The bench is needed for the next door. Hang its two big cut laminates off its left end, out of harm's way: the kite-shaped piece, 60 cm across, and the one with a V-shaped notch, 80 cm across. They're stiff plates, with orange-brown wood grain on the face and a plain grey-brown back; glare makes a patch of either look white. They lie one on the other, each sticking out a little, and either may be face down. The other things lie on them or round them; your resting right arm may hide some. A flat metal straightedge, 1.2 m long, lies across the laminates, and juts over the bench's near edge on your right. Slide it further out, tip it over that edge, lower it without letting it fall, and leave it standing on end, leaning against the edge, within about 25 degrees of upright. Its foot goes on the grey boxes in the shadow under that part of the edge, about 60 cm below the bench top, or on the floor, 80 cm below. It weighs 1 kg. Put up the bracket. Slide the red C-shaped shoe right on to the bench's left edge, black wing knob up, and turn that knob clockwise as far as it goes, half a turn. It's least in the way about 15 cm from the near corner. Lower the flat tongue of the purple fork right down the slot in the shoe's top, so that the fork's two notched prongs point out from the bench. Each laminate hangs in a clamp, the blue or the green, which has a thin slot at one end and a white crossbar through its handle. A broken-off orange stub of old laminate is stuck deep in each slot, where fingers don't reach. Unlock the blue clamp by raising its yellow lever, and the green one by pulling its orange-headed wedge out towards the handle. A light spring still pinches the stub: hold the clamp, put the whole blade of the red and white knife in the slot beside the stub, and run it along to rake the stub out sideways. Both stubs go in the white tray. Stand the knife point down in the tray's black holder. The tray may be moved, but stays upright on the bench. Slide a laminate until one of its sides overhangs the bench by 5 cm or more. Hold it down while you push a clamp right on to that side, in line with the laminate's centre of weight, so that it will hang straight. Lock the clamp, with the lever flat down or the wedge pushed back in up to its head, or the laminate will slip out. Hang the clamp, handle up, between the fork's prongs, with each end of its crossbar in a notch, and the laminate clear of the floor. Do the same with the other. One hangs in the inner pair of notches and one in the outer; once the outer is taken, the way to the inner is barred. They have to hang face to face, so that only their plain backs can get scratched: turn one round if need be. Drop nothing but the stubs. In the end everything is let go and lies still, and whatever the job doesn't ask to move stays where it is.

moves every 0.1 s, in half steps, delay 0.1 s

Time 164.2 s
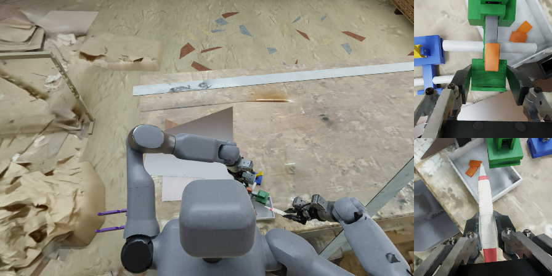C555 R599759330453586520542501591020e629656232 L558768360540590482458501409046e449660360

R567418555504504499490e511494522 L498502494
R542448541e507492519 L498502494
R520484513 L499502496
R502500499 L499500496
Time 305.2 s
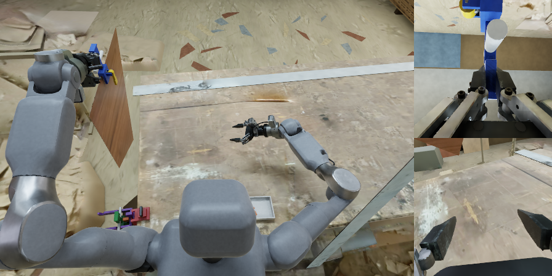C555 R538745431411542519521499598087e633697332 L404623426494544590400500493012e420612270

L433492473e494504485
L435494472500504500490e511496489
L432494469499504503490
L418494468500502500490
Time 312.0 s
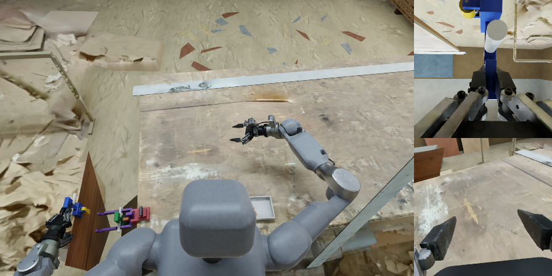C555 R538745431411542519521499598087e633697332 L359750333488543589401500487012e407648222

L510546487
L508546488
L510558483e493552477
L515570477499498496490e498564468
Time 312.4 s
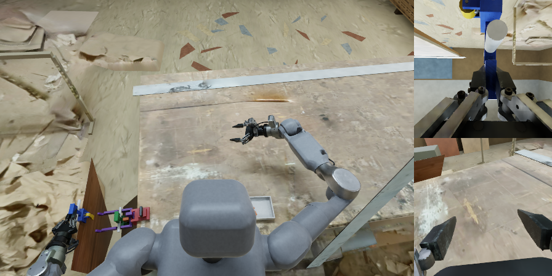C555 R538745431411542519521499598087e633697332 L361761329489543589401500487012e404657218

L507544486
L507536491
L508536493e509546475
L509536490e517552467
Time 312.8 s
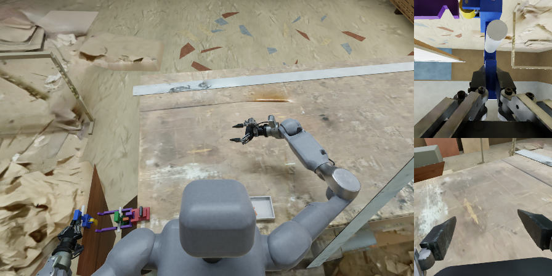C555 R538745431411542519521499598087e633697332 L362770327488544589401501486012e404666214

L506524493
L507520497
L507518495e516532481
L507516497e522538474
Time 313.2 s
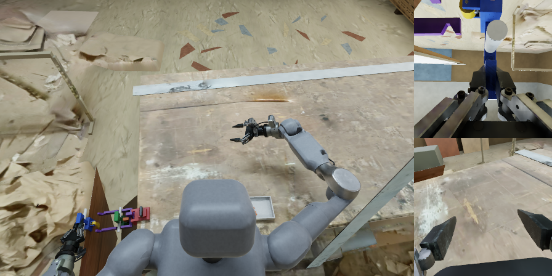C555 R538745431411542519521499598087e633697332 L363775325488544589401501486012e406673210

L506512498
L506514500
L507516497
L506510500e517524484
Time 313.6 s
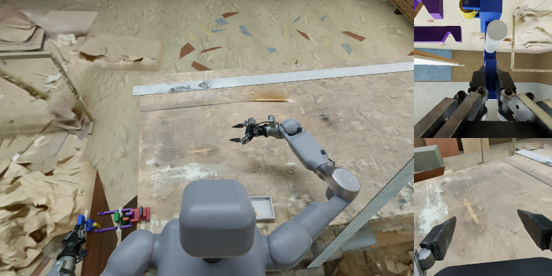C555 R538745431411542519521499598087e633697332 L363777324487543589401501485012e408678208

L507502501e519520484
L503496503
L504496505
L506498504
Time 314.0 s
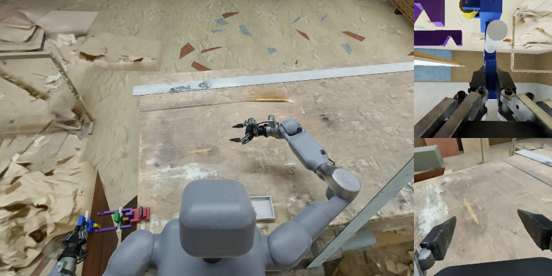C555 R538745431411542519521499598087e633697332 L363778324487543589401501485012e410681206

L505498502
L505498502
L505498502
L505498502
L505498502
L505498502
L505498502
L503498503
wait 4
L517504504501500497490
L533506508504500494490
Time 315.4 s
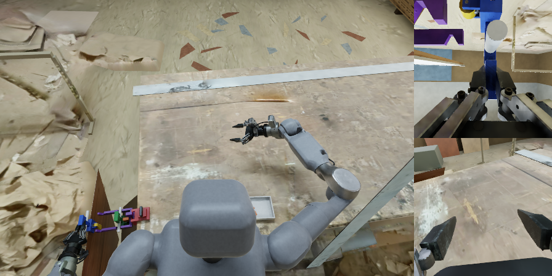C555 R538745431411542519521499598087e633697332 L364778325488543589401502485012e410681206

L547506509504500494490
L549502509
L546498508e526510483
L543498506e526510483
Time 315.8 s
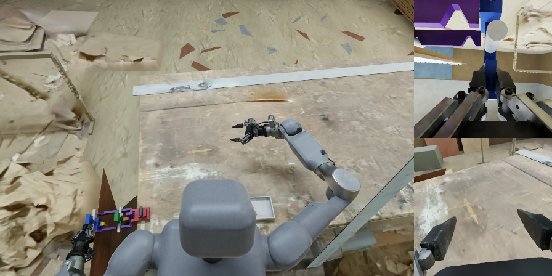C555 R538745431411542519521499598087e633697332 L373778326489542590401504486012e412682205

L532498505
L524506506
L516512502
L513512501
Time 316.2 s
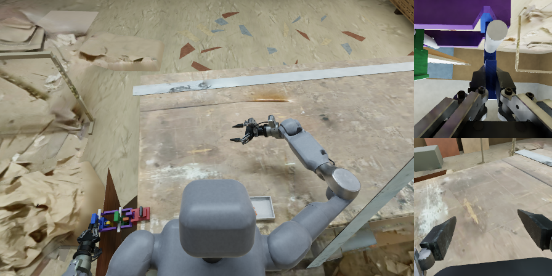C555 R538745431411542519521499598087e633697332 L378779327489542590401504485012e415683203

L510512503e510522492
L505514502e510526492
L501516502
L499518498
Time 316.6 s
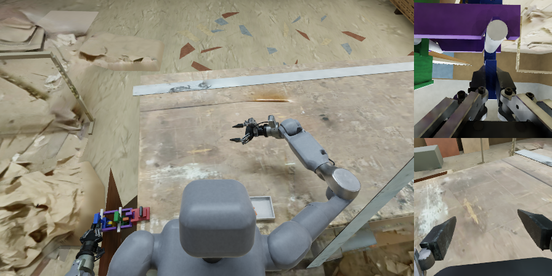C555 R538745431411542519521499598087e633697332 L379781327489541590401504486012e416686202

L499512498
L499504498
hold
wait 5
L500502500500500500529
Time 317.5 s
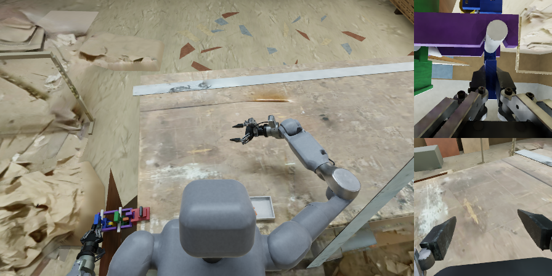C555 R538745431411542519521499598087e633697332 L379782327489542590401504485012e416687202

L500502500500500500529
L500504500499500498525
L499504498497500499509
L499504498
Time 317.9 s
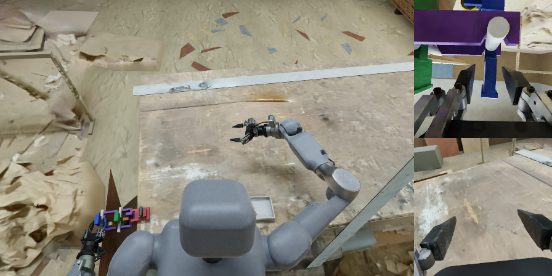C555 R538745431411542519521499598087e633697332 L379782327489541590401505486039e416687202

hold
hold
hold
L501460497
L501418497
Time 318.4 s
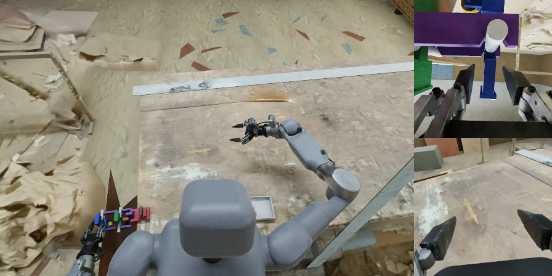C555 R538745431411542519521499598087e633697332 L379780327489542590401505485039e417683202

L509414484491502499500
L518430469480502499500
L523444454471502498500e542366520
L529450450468504495500e547360533
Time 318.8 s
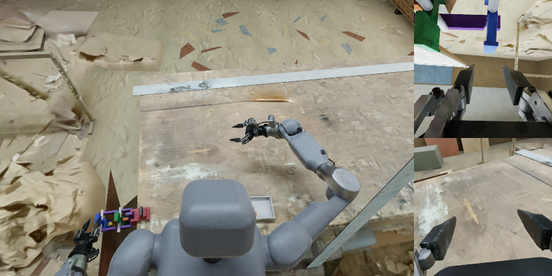C555 R538745431411542519521499598087e633697332 L381765321489553584401505485039e426664203

L531456442464504495500
L529456443464502497500
L529456443464502497500
L529456443466504496500e563382578
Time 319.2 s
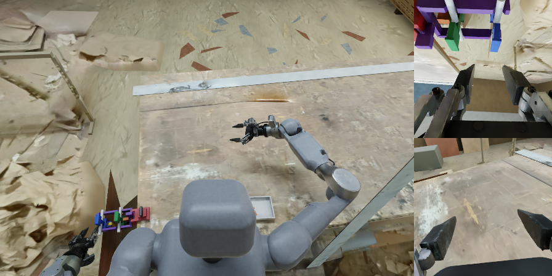C555 R538745431411542519521499598087e633697332 L387756309493573569401505484039e438639212

L527456444464504497500e562386591
L526460440462502496500
L515476466478502498500
L503492490494502500500
